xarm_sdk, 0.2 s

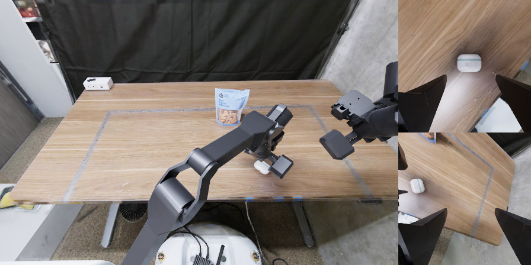R 332 -337 259, 59 -16 -79, 36 -83 43, 76. L 365 -160 89, 26 -29 -92, -75 -66 0, 76. Camera -15 51 631, 69 0 -73, -1 -100 -1
right.set_servo_cartesian([332.4, -337.1, 259.3, 151.3, -25.6, 36.8])
right.set_gripper_position(756)
left.set_servo_cartesian([365.1, -159.5, 88.6, -179.8, -22.9, -49.1])
left.set_gripper_position(749)

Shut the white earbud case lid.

finish()
